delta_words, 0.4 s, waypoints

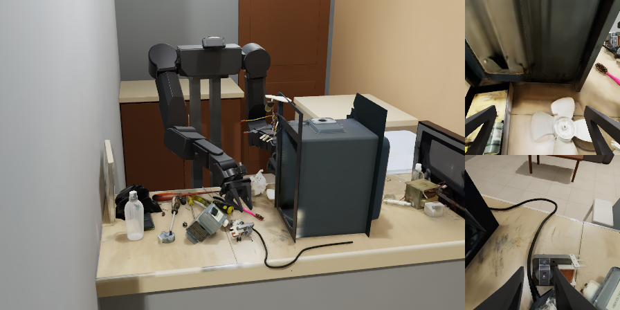R 43 721 1475, 41 55 -73, -87 0 -49, 32. L 222 724 1780, 20 37 -91, -98 2 -21, 99. Camera 816, 0 34 94, 100 0 0

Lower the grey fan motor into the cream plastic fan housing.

R right 11 down 27 near 19 tipaway 1 open 1 L left 1 down 2 away 1
